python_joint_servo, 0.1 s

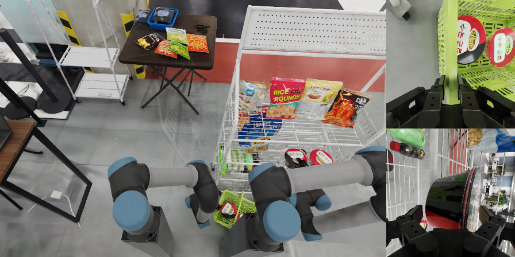R joints -260 -10 124 -212 -25 188, 415 -555 680, 90 10 -42, 42 4 91, 85. L joints -244 40 53 -198 -106 -43, 256 -134 188, -15 -35 -93, -36 -85 38, 17. Camera -165 48 1849, 56 2 -83, 6 -100 2
right.servo_j([-4.544, -0.168, 2.162, -3.692, -0.439, 3.283])
right.gripper.move(0.085)
left.servo_j([-4.264, 0.706, 0.925, -3.462, -1.854, -0.759])
left.gripper.move(0.017)

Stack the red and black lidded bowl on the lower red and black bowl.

right.servo_j([-4.538, -0.162, 2.157, -3.701, -0.441, 3.292])
left.gripper.move(0.000)
